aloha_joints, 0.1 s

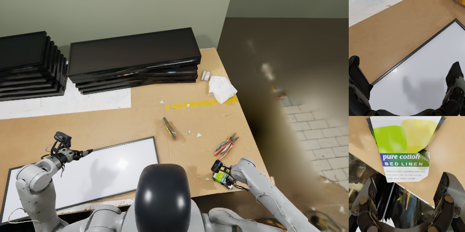R joints -63 34 65 -136 8 -23 63, 227 -362 59, 0 0 -100, 84 -55 0, 98. L joints 111 -32 -161 -117 -8 -18 -82, 349 448 258, 75 -32 -58, -38 -92 2, 121. Camera 80 -44 1129, 46 1 -89, 2 -100 0
[1.931, -0.551, -2.807, -2.041, -0.146, -0.317, -1.424, 1.00, -1.092, 0.597, 1.134, -2.382, 0.145, -0.408, 1.107, 0.81]

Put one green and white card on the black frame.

[1.931, -0.551, -2.807, -2.041, -0.146, -0.317, -1.424, 1.00, -1.101, 0.586, 1.120, -2.382, 0.123, -0.399, 1.097, 0.82]
